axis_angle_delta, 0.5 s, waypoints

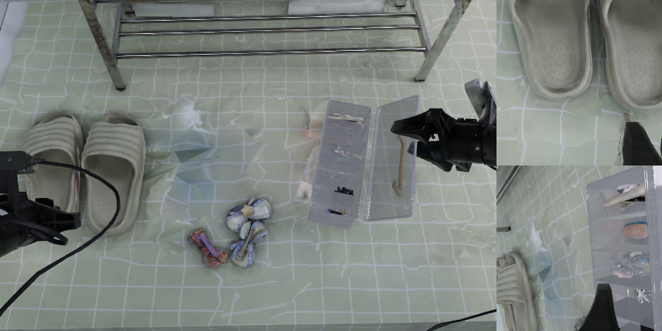R 375 -218 131, 44 63 -63, -22 -61 -76, 54. L 237 336 168, 50 0 -86, 2 -100 1, 20. Camera 9 49 761, 45 0 -89, -1 -100 0

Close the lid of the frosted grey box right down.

right position: 1.5 6.4 2.9; rotation: -0.92 0.35 0.18 1.3; gripper: 5.5
left position: 0.0 0.0 0.0; rotation: 0.76 -0.36 -0.54 0.1; gripper: 1.9
